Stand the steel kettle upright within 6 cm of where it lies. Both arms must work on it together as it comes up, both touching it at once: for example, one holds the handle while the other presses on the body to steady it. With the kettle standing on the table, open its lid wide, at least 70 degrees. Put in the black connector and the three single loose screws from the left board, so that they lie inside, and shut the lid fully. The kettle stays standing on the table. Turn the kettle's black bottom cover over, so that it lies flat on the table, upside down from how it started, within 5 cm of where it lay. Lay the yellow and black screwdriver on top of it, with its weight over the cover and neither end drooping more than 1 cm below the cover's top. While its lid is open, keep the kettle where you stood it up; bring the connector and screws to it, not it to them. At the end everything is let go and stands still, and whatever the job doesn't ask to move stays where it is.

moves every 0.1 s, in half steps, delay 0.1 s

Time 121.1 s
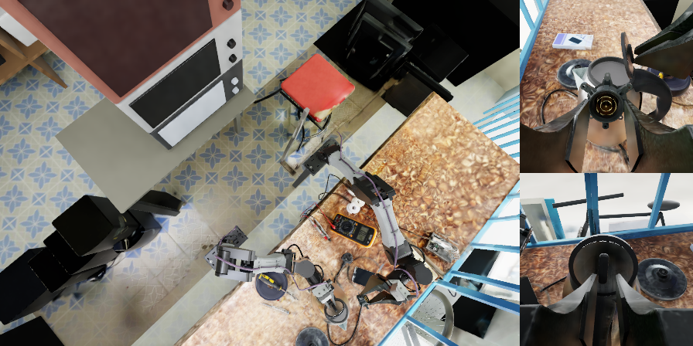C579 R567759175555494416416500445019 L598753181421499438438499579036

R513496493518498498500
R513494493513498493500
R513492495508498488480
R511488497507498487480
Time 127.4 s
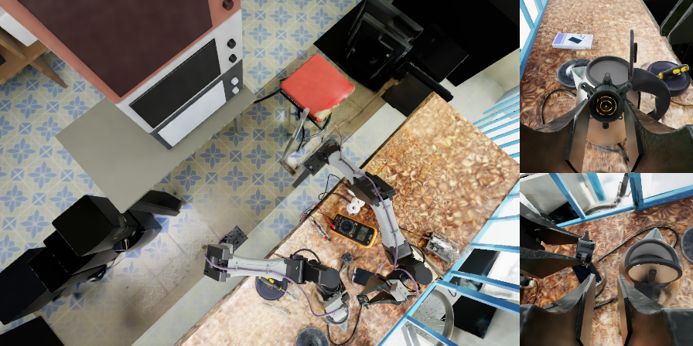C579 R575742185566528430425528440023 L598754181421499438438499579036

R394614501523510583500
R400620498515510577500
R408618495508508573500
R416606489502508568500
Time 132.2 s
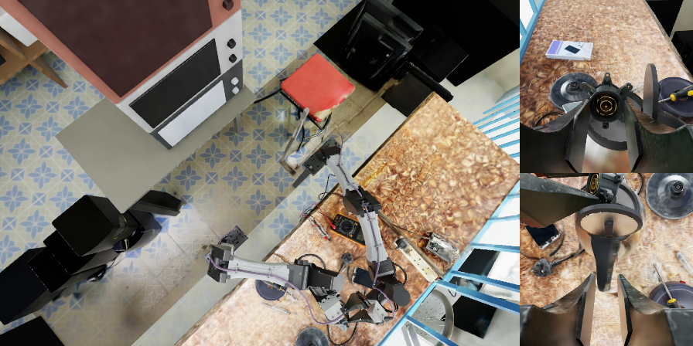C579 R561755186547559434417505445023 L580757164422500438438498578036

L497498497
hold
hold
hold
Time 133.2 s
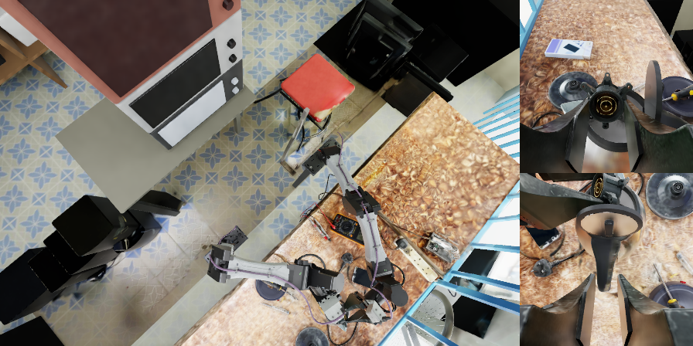C579 R561755186547559434417505445023 L579760164422501438438497578036

L499502504494500497490
L499500504493500499490
L499500504494500497490
L499498504493500499490
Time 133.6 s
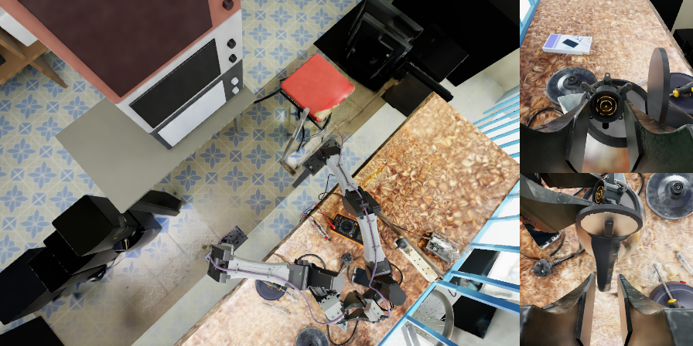C579 R561755186547559434417505445023 L579763164422501438438497578036

L499494504493500499490
L499494504
L497490506
L497486506
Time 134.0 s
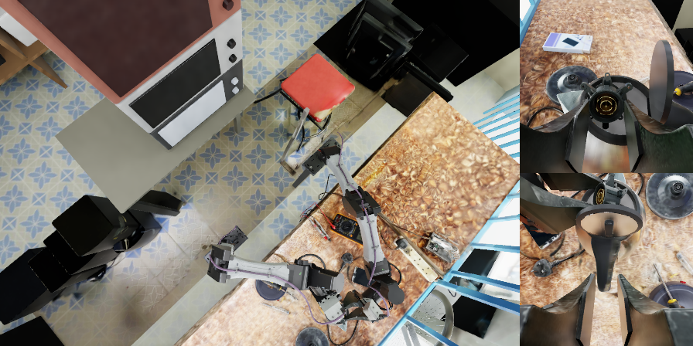C579 R561755186547559434417505445023 L579765164422501438438497578036

L497488506
L497486506
L497486506
L497484506
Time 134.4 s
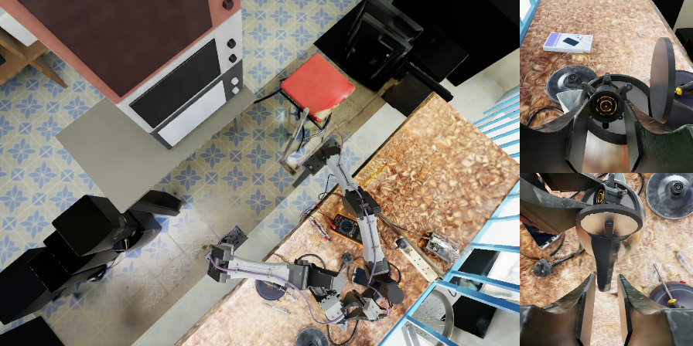C579 R561755186547559434417505445023 L579765164422500438438498578036

L499480507
L499480507
L497482506
L499482504
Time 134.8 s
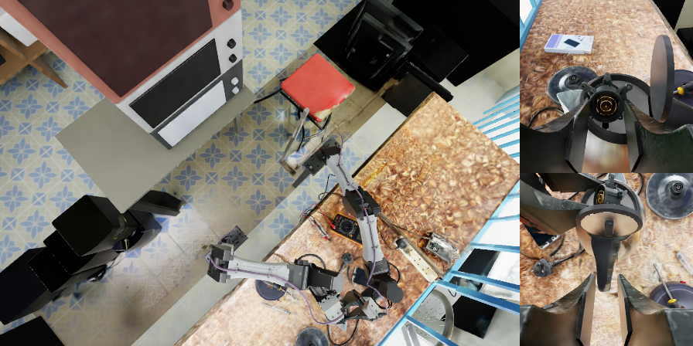C579 R561755186547559434417505445023 L579766164422500438438499578036

L499482504
L499484504
L500486503
L499492501
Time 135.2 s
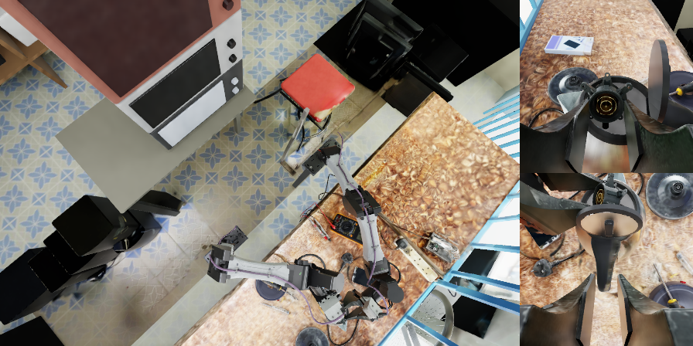C579 R561755186547559434417505445023 L579764164422500438438500578036

hold
hold
hold
hold
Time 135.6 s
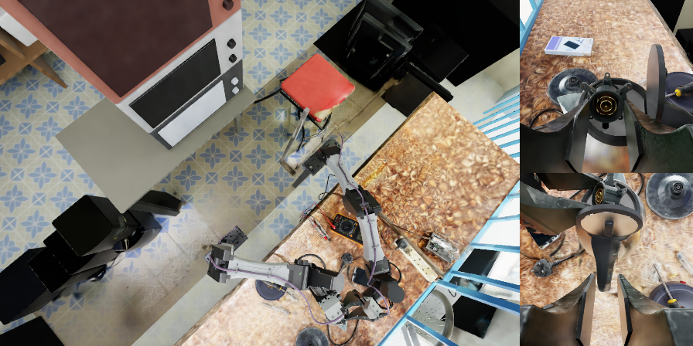C579 R561755186547559434417505445023 L579763164422500438438499578036

hold
L500502500
L499504501
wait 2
L499504501500500500514
L499504501500500500508
L499502501499500499507
hold
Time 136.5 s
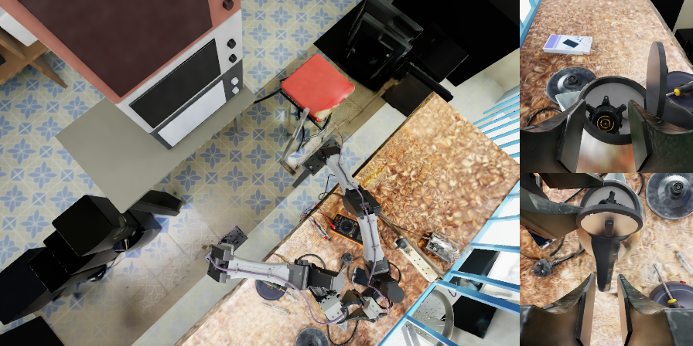C579 R561755186547559434417505445023 L579764165422500438438498578045

L500494500
L500492500
L500494500
hold
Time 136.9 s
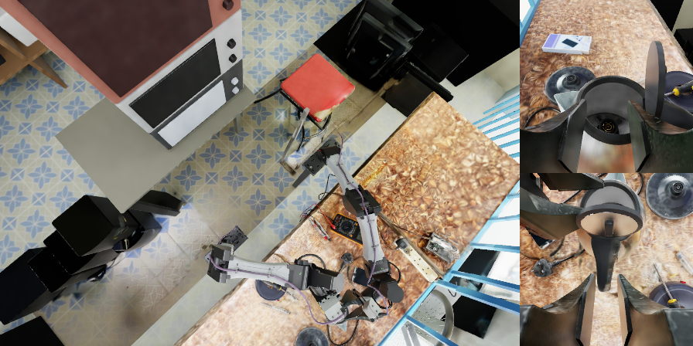C579 R561755186547559434417505445023 L579764165422500438438498578044

hold
hold
L501504499
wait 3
L510476498497500500490
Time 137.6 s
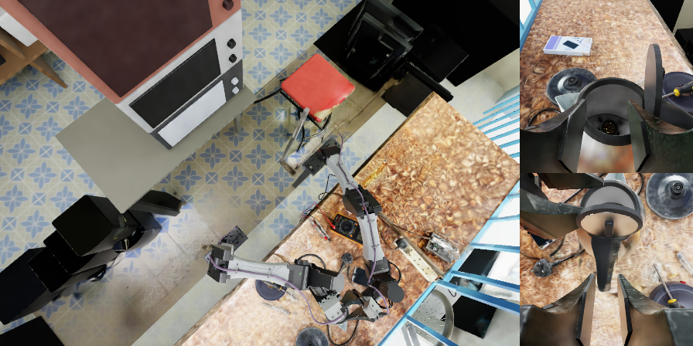C579 R561755186547559434417505445023 L579763165422500438438499578044

L516450498492500500490
L533440515496500502492
L550444531501498501500
L562464556511498503500
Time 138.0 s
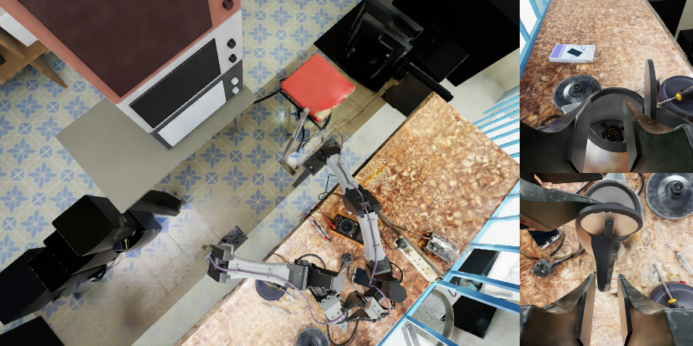C579 R561755186547559434417505445023 L579758165422498438438504578033

L578476577517496502500
L587492594527486504500
L586506604535476503500
L582520611550464506500
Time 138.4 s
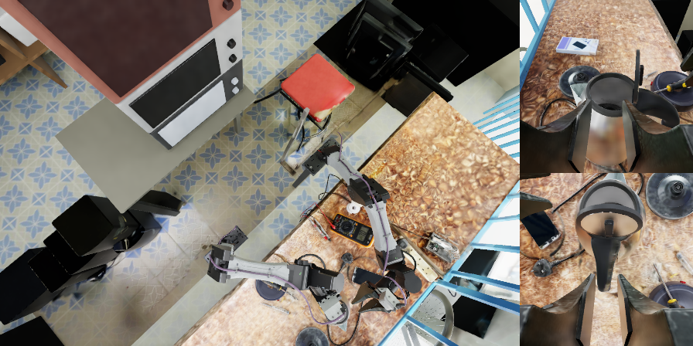C579 R561755186547559434417505445023 L590752176426502433433498574033

L584528612560454504500
L588544617565446504500
L594562625572442505500
L597584633577438507495
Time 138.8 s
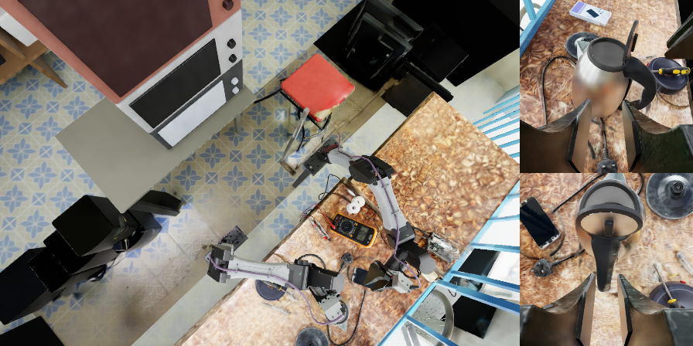C579 R561755186547559434417505445023 L602750195442518421419484556033

L598592638579438506495
L593598643581438508500
L590598649579438509500
L583600653579438509500
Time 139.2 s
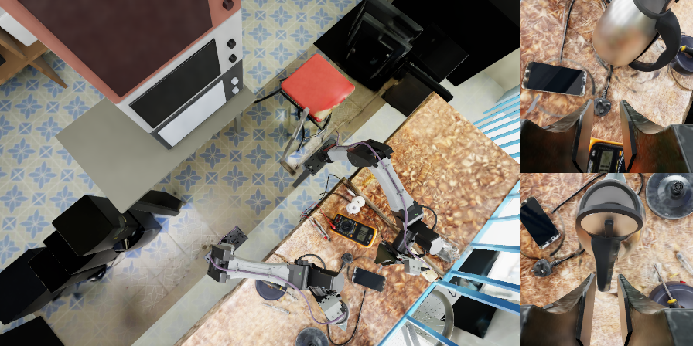C579 R561755186547559434417505445023 L615756212465541416407472525028

L580600656579438509500
L578600654578438511500
L573600652577436512500
L570602650578434514500
